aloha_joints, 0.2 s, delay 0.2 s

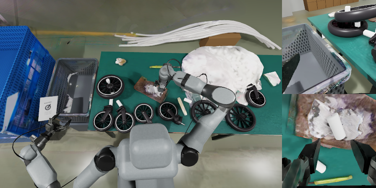R joints -117 -55 83 95 6 26 -62, 527 -142 110, 22 6 -97, 17 98 10, 49. L joints 122 -42 -98 -85 -58 3 74, 302 567 147, 83 -49 -27, -51 -86 0, 100. Camera -27 39 1182, 42 -3 -91, -5 -100 0
[2.121, -0.734, -1.705, -1.492, -1.008, 0.048, 1.296, 1.00, -2.038, -0.953, 1.451, 1.663, 0.111, 0.454, -1.079, 0.49]

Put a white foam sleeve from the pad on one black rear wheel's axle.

[2.121, -0.734, -1.705, -1.492, -1.008, 0.048, 1.296, 1.00, -2.099, -0.996, 1.451, 1.619, 0.013, 0.531, -1.016, 0.49]
